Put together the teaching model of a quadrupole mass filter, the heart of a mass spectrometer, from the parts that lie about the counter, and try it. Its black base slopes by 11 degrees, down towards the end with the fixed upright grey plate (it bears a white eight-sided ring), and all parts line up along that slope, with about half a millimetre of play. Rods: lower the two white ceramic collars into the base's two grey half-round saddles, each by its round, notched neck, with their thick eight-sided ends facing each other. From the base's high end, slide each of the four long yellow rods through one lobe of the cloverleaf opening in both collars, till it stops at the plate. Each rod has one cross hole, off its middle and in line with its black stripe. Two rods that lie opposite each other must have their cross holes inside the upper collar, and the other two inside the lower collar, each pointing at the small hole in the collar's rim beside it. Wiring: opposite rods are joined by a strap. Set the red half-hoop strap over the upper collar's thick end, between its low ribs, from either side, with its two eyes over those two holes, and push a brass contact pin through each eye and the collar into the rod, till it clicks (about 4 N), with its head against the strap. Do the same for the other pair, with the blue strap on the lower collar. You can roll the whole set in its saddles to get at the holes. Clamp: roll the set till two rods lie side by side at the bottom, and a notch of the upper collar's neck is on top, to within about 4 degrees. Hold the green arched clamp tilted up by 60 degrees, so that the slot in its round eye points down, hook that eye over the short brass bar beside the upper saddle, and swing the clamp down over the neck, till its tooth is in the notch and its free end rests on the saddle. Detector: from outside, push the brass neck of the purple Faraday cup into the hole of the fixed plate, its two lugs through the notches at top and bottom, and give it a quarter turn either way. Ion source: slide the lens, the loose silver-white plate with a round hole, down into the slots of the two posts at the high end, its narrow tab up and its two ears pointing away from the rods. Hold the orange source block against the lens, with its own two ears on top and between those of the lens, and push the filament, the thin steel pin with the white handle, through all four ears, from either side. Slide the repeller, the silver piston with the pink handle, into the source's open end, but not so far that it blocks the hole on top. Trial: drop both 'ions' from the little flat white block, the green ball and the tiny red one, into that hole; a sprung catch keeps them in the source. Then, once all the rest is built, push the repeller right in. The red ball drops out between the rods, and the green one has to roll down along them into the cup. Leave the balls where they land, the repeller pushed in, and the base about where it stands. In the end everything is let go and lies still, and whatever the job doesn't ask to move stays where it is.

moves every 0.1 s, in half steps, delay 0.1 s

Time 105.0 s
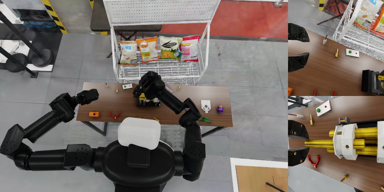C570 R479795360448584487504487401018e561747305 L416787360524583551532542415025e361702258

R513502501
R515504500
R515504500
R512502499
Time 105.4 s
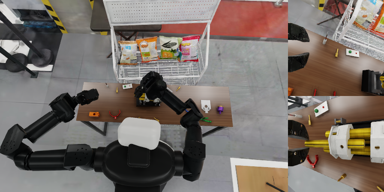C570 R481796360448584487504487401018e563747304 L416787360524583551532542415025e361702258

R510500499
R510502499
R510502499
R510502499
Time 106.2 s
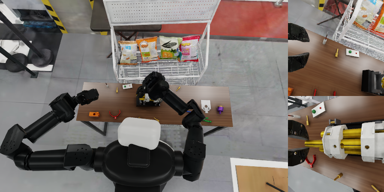C570 R485796360448584487504487401018e566747303 L416787360524583551532542415025e361702258

R512502499
R514502498
R515502500
R515502500
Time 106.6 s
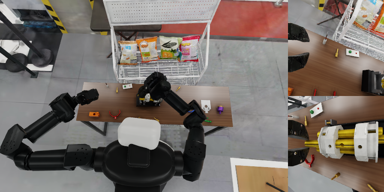C570 R488797360448584487504487401018e568748302 L416787360524583551532542415025e361702258

R515502500
R515504500
R508502500
R504500499
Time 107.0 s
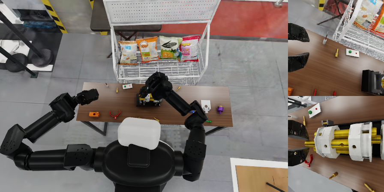C570 R490797360448584487504487401018e569748302 L416787360524583551532542415025e361702258

hold
hold
hold
R502500500498500500514
R502500500498500500505
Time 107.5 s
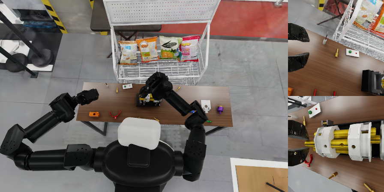C570 R490797360448584487505487401018e569748302 L416787360524583551532542415025e361702258

hold
hold
hold
hold
hold
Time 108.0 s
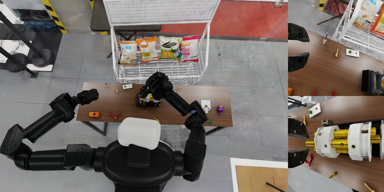C570 R490797360448584486505487401022e569748302 L416787360524583551532542415025e361702258

hold
hold
R516476504 L527504499498504499475
R531450509 L552508501497508497475
R524458513 L544504503499506496483
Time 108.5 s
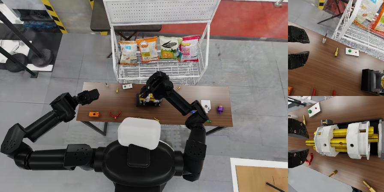C570 R494793360448584485504485401022e571746302 L420788360526583549531541414002e361702261

R523462502 L548504500497508497500
R535460491 L562508499495512497500
R543454497 L574508500497514495500
R547468482 L572508500497514495500
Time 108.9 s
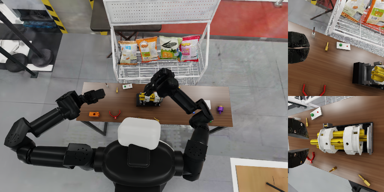C570 R499787360448584486504486401022e576744302 L430789360531583546527539412000e362704267

R554482468 L572510500494514493500
R556490461 L572512500494516493500
R551496456 L572512500494516493500
R552500452 L574512500494516493500
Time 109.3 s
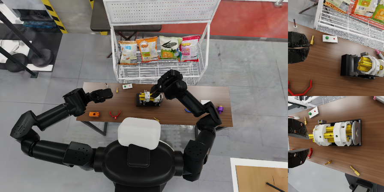C570 R510783355448584486504486401022e586743297 L444791360539583539519535408000e365706276

R552504452 L574512498494516493500
R552506452 L572512498495516495500
R549508450 L574514498494516493500
R548510453 L574512498494518493500e528532545
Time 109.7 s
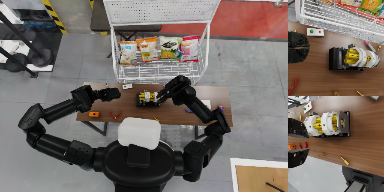C570 R522784345448584486504486401022e597744287 L459793360547582532510531405000e369708285

R550510452 L570516499493516496500e532534544
R548510453 L570514501495512495500
R541508459 L564512498497510495500
R529506468 L548506500497508497500
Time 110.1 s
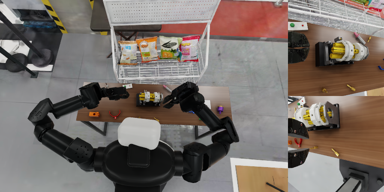C570 R532786337448584486504486401022e605744276 L472795359553582523501527404000e375713293

R525502475 L537506501498506499500
R521502476 L532506502
R517502479 L529504501500504498500
R514502482 L523504500
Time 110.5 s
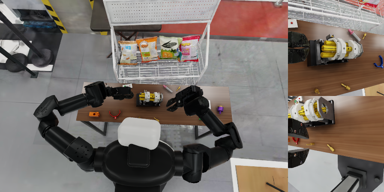C570 R537787332448584487504487401022e608744269 L480796359555581520498526403000e379715298

R511500487 L517504502
R509500487 L516504500498502499500
R507498488 L516504500
R509498487 L515504502
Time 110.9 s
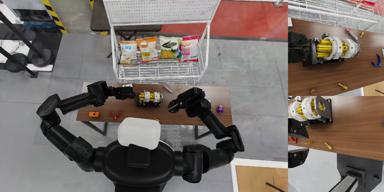C570 R540787330448584487503487401022e609744266 L483797359556581519496525403000e381716300

R509498487 L515502500
R506500490 L511502501
R500498494 L506500500
R499498496
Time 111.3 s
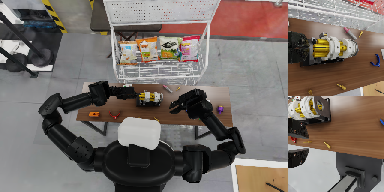C570 R541787329448585488503488401022e610744264 L485797359556581518496524403000e382717301

R499498496
hold
hold
hold
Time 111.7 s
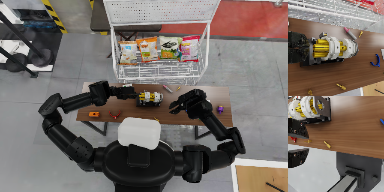C570 R541787328448585488504488401022e610744263 L485797359556581518496524403000e382717301

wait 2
R500500500500500500500 L504502501
L509504502500502500500
L512504499
L512504499
L512506499
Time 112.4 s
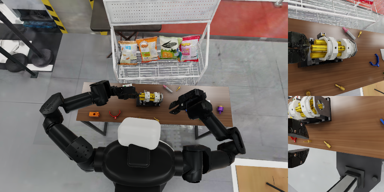C570 R541787328448585488504488401022e610744263 L487798360556581518496525403000e384718303

L512504499
L512504497
L516502496
L516502498
